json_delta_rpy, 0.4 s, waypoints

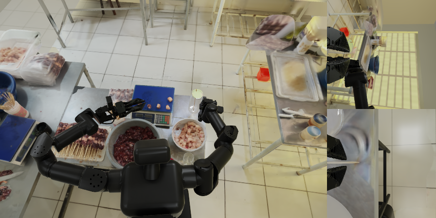R 535 -361 21, 3 13 -99, -98 19 0, 13. L 457 45 429, 32 -94 -6, -95 -32 4, 13. Camera -180 -44 1427, 51 -2 -86, -6 -100 -1

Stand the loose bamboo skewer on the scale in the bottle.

{"right": {"position": {"x": 0.1, "y": 2.0, "z": -6.0}, "rotation": {"roll": 0.4, "pitch": -0.1, "yaw": -0.2}, "grip": 0.15}, "left": {"position": {"x": -0.7, "y": 1.0, "z": 0.0}, "rotation": {"roll": 0.2, "pitch": -0.1, "yaw": -0.1}}}
